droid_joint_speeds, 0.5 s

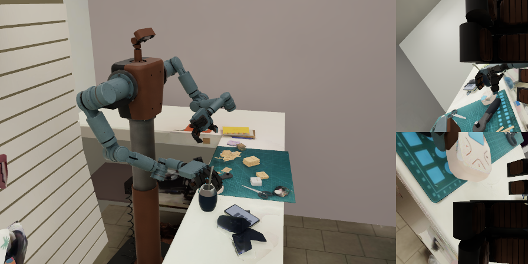R joints 111 -101 27 36 -86 -83 -46, 484 -244 40, 30 19 -93, -66 75 -6, 83, tips -75 -62 116, -96 -156 118, -73 -170 114, -14 -81 61, 6 -92 53. L joints -119 -83 -78 78 -75 -113 10, 373 72 182, 80 -60 8, -58 -80 -18, 94, tips -77 62 115, -95 168 113, -72 181 110, -12 82 61, 8 92 53. Camera 949 -1674 855, -32 88 -34, 94 35 0

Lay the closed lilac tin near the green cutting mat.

[-0.02, 0.05, 0.03, 0.25, 0.00, 0.01, -0.19, 0.41, 0.000, 0.000, 0.000, 0.000, 0.000, 0.000, 0.000, 0.000, 0.000, 0.000, 0.000, 0.000, 0.000, 0.000, 0.000, 0.00, 0.00, 0.00, 0.00, 0.00, 0.00, 0.00, 0.35, 0.000, 0.000, 0.000, 0.000, 0.000, 0.000, 0.000, 0.000, 0.000, 0.000, 0.000, 0.000, 0.000, 0.000, 0.000]
